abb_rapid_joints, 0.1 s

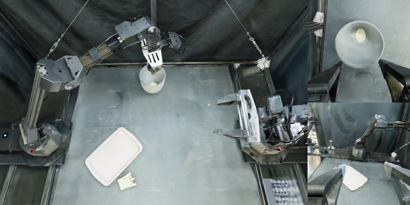R joints 2 -56 66 -5 -14 -1, -6 -169 329, -4 100 5, 99 4 11, 65. L joints 31 38 -47 1 95 13, 284 12 182, 4 -6 -100, -96 -28 -2, 64. Camera -191 1 821, 43 0 -90, -1 -100 0
T_ROB_R: MoveAbsJ [1.9,-55.8,66.0,-5.2,-14.3,-0.8], vmax, fine, tool0;
T_ROB_R: g_MoveTo 65.1;
T_ROB_L: MoveAbsJ [31.3,38.3,-47.4,0.8,94.5,13.2], vmax, fine, tool0;
T_ROB_L: g_MoveTo 64.4;

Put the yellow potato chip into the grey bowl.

T_ROB_L: MoveAbsJ [30.8,37.1,-48.4,1.0,95.0,12.7], vmax, fine, tool0;
T_ROB_L: g_MoveTo 65.4;
